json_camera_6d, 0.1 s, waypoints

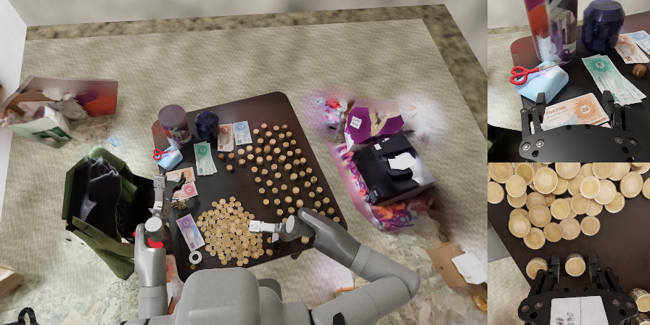R 105 310 1213, -33 39 86, 14 -88 46, 35. L -290 53 1251, 8 -74 67, 100 7 -5, 70. Camera 1238, -1 -47 -88
{"right": {"position": [0.105, 0.310, 1.213], "rotation": [-0.933, -0.274, -0.234, 0.143, -0.877, 0.459], "gripper": 0.035}, "left": {"position": [-0.290, 0.053, 1.251], "rotation": [0.011, -0.669, -0.743, 0.997, 0.069, -0.047], "gripper": 0.070}}

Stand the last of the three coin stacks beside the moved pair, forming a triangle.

{"right": {"position": [0.105, 0.299, 1.195], "rotation": [-0.933, -0.277, -0.230, 0.147, -0.876, 0.459], "gripper": 0.037}, "left": {"position": [-0.290, 0.053, 1.251], "rotation": [0.011, -0.669, -0.743, 0.997, 0.069, -0.047], "gripper": 0.070}}
